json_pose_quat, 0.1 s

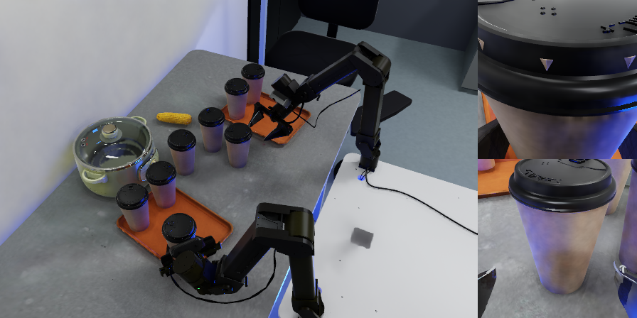R 365 -191 101, 40 84 -37, 89 -45 -6, 87. L 385 288 72, 75 -57 -33, -60 -80 1, 71. Camera -51 839 1111, 30 -63 -72, -90 -43 0
{"right": {"position": [0.365, -0.191, 0.101], "rotation": [0.312, -0.715, -0.420, -0.464], "gripper": 0.087}, "left": {"position": [0.385, 0.288, 0.072], "rotation": [0.191, 0.773, -0.256, 0.548], "gripper": 0.071}}

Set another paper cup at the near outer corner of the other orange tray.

{"right": {"position": [0.369, -0.190, 0.113], "rotation": [0.306, -0.695, -0.433, -0.485], "gripper": 0.088}, "left": {"position": [0.384, 0.292, 0.066], "rotation": [0.183, 0.782, -0.247, 0.542], "gripper": 0.031}}
